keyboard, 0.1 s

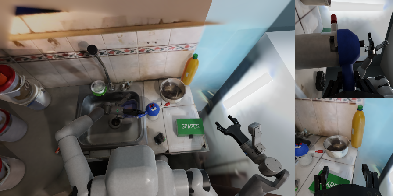R 380 757 245, -40 28 88, 91 -1 42, 72. L -42 957 361, 99 -1 -14, -1 -100 -1, 26. Camera 1238, -2 89 45, 100 2 0

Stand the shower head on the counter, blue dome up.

L> z21
